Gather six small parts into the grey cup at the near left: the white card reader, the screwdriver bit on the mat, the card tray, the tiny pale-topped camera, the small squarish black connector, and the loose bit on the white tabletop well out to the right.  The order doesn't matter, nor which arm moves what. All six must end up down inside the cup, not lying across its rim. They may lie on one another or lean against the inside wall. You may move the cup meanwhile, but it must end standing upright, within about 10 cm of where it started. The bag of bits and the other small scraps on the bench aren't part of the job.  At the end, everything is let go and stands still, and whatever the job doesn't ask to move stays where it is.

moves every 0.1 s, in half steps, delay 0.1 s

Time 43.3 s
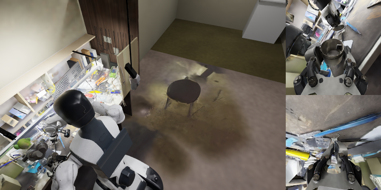C549 R312825396477597492525498403000e388767452 L328810362446506584560573534059e403774248

R496514498502498496500 L501504494510498476490
R499512498501498494500 L501506494513498472490
R502512499 L501502494512498475490
R502512499 L499502496511498481490
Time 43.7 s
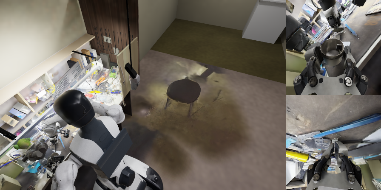C549 R312827396479598493525499403000e387767450 L328811361447508584571558540059e403774248

R502508499 L501502497505498489490
R502504499
R508504494
R515504490
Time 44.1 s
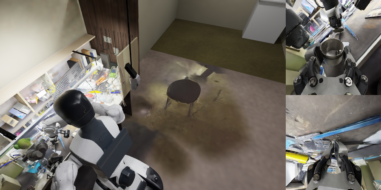C549 R312828396479598493525499403000e387768450 L328811361446508584574552542059e404773248

R521504488
R524504489
R516504494
R507504500
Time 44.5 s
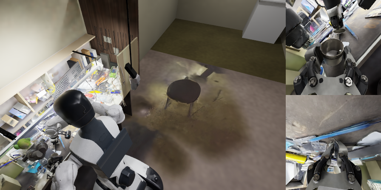C549 R315828393479598493525498403000e388768451 L328811361446509584574552542059e404773248

R502494503500500500524
R502486503500498500524
R503482505498494504518
R506482508497490507500
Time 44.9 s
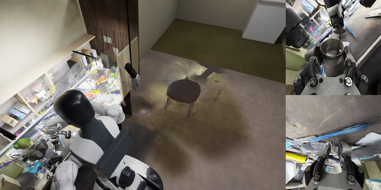C549 R316826394479598493527499404021e388768451 L328811361446509584574552542059e404773248

R504490507499494506500
R501496502
hold
hold
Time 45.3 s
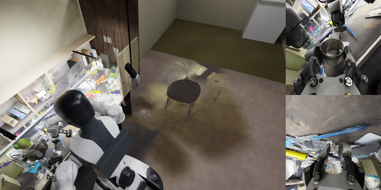C549 R317825394477597492530499405023e389768454 L328811361446509584574552542059e404773248

hold
R491498501497496502488
R482500502494492506488
R466502503489486512492
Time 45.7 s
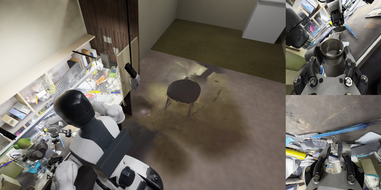C549 R315824394475596490532499405016e389768454 L328811361446509584574552542059e404773248

R455504501486480514500
R463506503488484511500
R475504502491490508500e509530499
R488502501495496503500e505524497
